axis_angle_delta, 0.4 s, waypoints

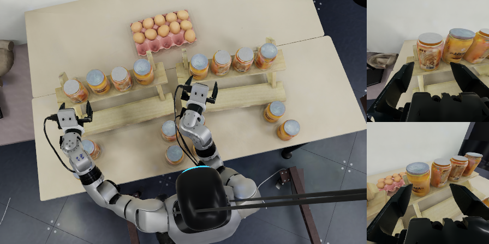R 394 -86 211, 87 -43 -23, -44 -90 0, 74. L 394 336 189, 95 -8 -29, -8 -100 0, 75. Camera 12 48 1270, 24 -4 -97, -17 -99 0

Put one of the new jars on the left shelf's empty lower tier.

right position: -4.0 -7.3 -4.8; rotation: -0.02 -0.05 1.00 29.2; gripper: 7.4
left position: -5.0 -8.4 -3.1; rotation: 0.00 0.04 -1.00 27.8; gripper: 6.6
